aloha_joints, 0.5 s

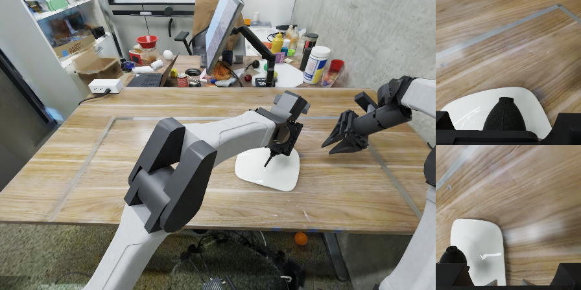R joints -21 125 106 -61 -32 6, 426 -311 91, 33 45 -83, -31 -78 -55, 32. L joints -44 137 116 -23 -8 -8, 447 -159 68, 61 -39 -69, -54 -84 0, 43. Camera 13 24 542, 69 2 -73, 2 -100 -1
[-0.769, 2.384, 2.016, -0.400, -0.145, -0.142, 0.58, -0.361, 2.184, 1.852, -1.057, -0.566, 0.113, 0.43]

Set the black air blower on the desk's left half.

[-0.769, 2.365, 2.105, -0.540, -0.145, -0.142, 0.52, -0.361, 2.184, 1.852, -1.057, -0.566, 0.113, 0.43]
